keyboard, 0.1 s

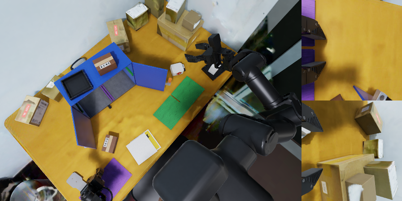R 222 914 584, -58 61 55, 71 5 70, 85. L -285 1014 -73, -27 94 22, 64 0 77, 53. Camera 1028, 0 95 31, 100 0 0

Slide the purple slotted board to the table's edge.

R> a7 f6 s26 k1 l2 x11 L> d11 s10 x1
